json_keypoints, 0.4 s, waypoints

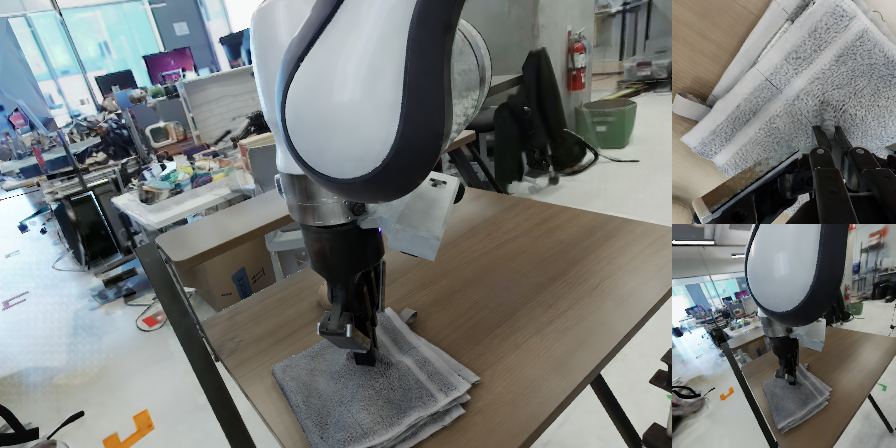R 582 259 48, -1 2 -100, -57 82 2, 9. Camera 272 436 358, 80 -45 -40, -56 -81 -20
{"arm": {"points": [582.6, 256.2, 168.3, 589.9, 246.7, 48.1, 573.2, 270.5, 48.7]}}

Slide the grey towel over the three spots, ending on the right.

{"arm": {"points": [581.0, 255.7, 168.2, 586.3, 246.9, 48.2, 575.0, 263.4, 48.1]}}
